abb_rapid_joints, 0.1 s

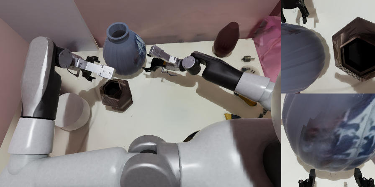R joints 53 -6 -75 -50 31 12 9, 509 271 101, 42 80 -43, 91 -35 24, 69. L joints 50 82 -59 -99 5 -16 -75, 385 494 241, 37 -9 -93, -88 29 -38, 69. Camera 5 206 844, 39 12 -91, 3 -99 -11
T_ROB_R: MoveAbsJ [52.9,-5.8,-75.4,-50.4,30.7,11.8,9.4], vmax, fine, tool0;
T_ROB_R: g_MoveTo 69.4;
T_ROB_L: MoveAbsJ [50.2,81.7,-58.6,-98.6,4.9,-15.8,-75.4], vmax, fine, tool0;
T_ROB_L: g_MoveTo 69.4;

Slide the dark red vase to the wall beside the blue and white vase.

T_ROB_R: MoveAbsJ [51.5,2.2,-74.9,-58.9,31.5,13.8,10.5], vmax, fine, tool0;
